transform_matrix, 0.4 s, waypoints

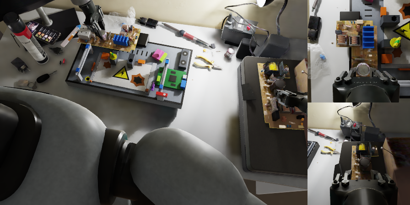R 338 -548 226, 65 6 -76, 9 -100 -1, 49. L 554 105 105, 0 -18 -98, -100 6 -1, 34. Camera -36 -206 865, 39 7 -92, 17 -99 0
right matrix: 0.759 0.089 0.645 0.338 0.064 -0.996 0.062 -0.548 0.648 -0.006 -0.762 0.226; gripper: 0.049
left matrix: -0.056 -0.998 -0.004 0.554 -0.983 0.056 -0.177 0.105 0.176 -0.006 -0.984 0.105; gripper: 0.034

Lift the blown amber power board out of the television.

right matrix: 0.757 0.090 0.647 0.341 0.068 -0.996 0.059 -0.553 0.650 -0.001 -0.760 0.228
left matrix: -0.055 -0.998 -0.004 0.554 -0.983 0.055 -0.177 0.105 0.177 -0.005 -0.984 0.105; gripper: 0.000
